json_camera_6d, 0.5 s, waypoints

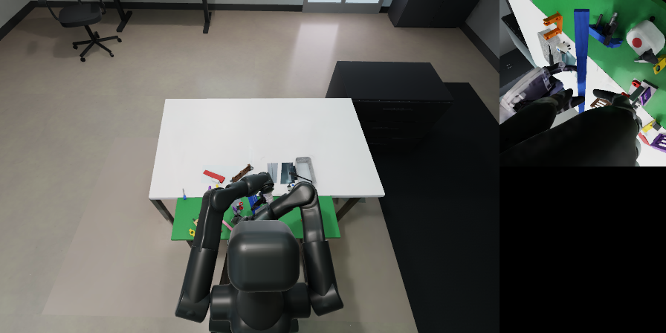R 11 236 1135, 45 -27 85, -68 52 52, 25, tips 2 90 167, 2 135 185, -10 96 122, -27 101 119, -48 106 117. L 33 205 1187, -63 64 44, 68 19 71, 55, tips -5 91 166, -4 161 173, 7 110 114, 24 113 115, 42 111 114. Camera 1249, 1 -56 -83
{"right": {"position": [0.011, 0.236, 1.135], "rotation": [0.581, 0.812, -0.053, -0.679, 0.520, 0.518], "gripper": 0.025, "thumb": [0.002, 0.090, 0.167], "index": [0.002, 0.135, 0.185], "middle": [-0.010, 0.096, 0.122], "ring": [-0.027, 0.101, 0.119], "little": [-0.048, 0.106, 0.117]}, "left": {"position": [0.033, 0.205, 1.187], "rotation": [-0.365, -0.747, 0.555, 0.682, 0.192, 0.706], "gripper": 0.055, "thumb": [-0.005, 0.091, 0.166], "index": [-0.004, 0.161, 0.173], "middle": [0.007, 0.110, 0.114], "ring": [0.024, 0.113, 0.115], "little": [0.042, 0.111, 0.114]}}

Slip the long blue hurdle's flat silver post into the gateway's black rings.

{"right": {"position": [0.022, 0.226, 1.160], "rotation": [0.579, 0.814, -0.035, -0.686, 0.510, 0.519], "gripper": 0.024, "thumb": [0.002, 0.091, 0.167], "index": [0.002, 0.134, 0.185], "middle": [-0.010, 0.096, 0.122], "ring": [-0.027, 0.101, 0.119], "little": [-0.048, 0.106, 0.117]}, "left": {"position": [0.033, 0.205, 1.187], "rotation": [-0.365, -0.747, 0.556, 0.682, 0.192, 0.705], "gripper": 0.009, "thumb": [-0.005, 0.091, 0.166], "index": [-0.004, 0.161, 0.173], "middle": [0.007, 0.110, 0.114], "ring": [0.024, 0.113, 0.115], "little": [0.042, 0.111, 0.114]}}
